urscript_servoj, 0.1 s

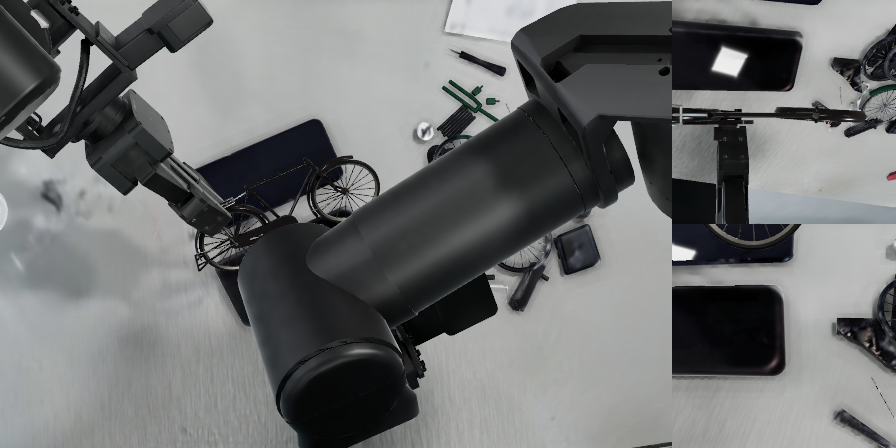R joints -69 0 110 -107 81 -78 62, 221 49 83, 38 11 -92, -88 -28 -39, 4. L joints -55 47 -74 -95 41 65 -71, 302 137 137, -56 -54 -62, -63 -20 75, 16. Camera 162 37 878, 15 -2 -99, -11 -99 0
servoj([-1.2020, -0.0031, 1.9236, -1.8739, 1.4211, -1.3614, 1.0741]) # right
rq_move(245) # right
servoj([-0.9537, 0.8143, -1.2833, -1.6620, 0.7127, 1.1292, -1.2441]) # left
rq_move(218) # left

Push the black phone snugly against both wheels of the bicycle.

servoj([-1.1775, -0.0049, 1.9522, -1.8661, 1.5291, -1.3390, 0.9093]) # right
rq_move(255) # right
rq_move(255) # left
